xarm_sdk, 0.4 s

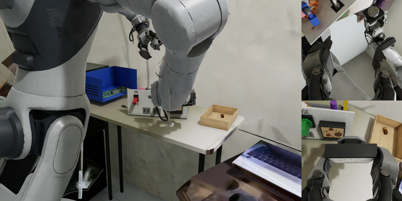R 306 -277 133, 87 34 -36, 41 -89 17, 70. L 415 -47 269, -29 -61 -74, 11 -78 61, 59. Camera -517 -756 445, 75 58 -32, 61 -79 0
right.set_servo_cartesian([306.4, -277.0, 133.0, 154.7, -66.7, 48.4])
right.set_gripper_position(490)
left.set_servo_cartesian([415.3, -47.5, 268.6, 140.4, 17.2, -5.6])
left.set_gripper_position(419)

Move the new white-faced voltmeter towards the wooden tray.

right.set_servo_cartesian([286.8, -317.2, 98.2, 171.8, -61.6, 33.8])
right.set_gripper_position(204)
left.set_servo_cartesian([415.4, -47.5, 268.7, 140.3, 17.2, -5.7])
left.set_gripper_position(420)
